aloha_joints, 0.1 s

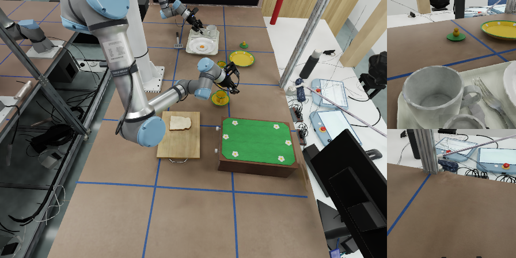R joints 40 -70 95 -46 86 49, 617 -247 168, 66 23 -72, 30 -95 -4, 39. L joints -18 -74 -74 -199 -57 -50, 406 605 44, 76 -30 -58, -37 -93 0, 53. Camera 400 -1124 1003, -2 57 -82, 100 5 0
[-0.319, -1.292, -1.297, -3.466, -0.991, -0.877, 0.60, 0.700, -1.214, 1.664, -0.799, 1.506, 0.861, 0.44]

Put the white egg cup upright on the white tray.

[-0.318, -1.299, -1.290, -3.468, -0.990, -0.878, 0.15, 0.889, -1.192, 1.541, -0.815, 1.705, 0.866, 0.46]
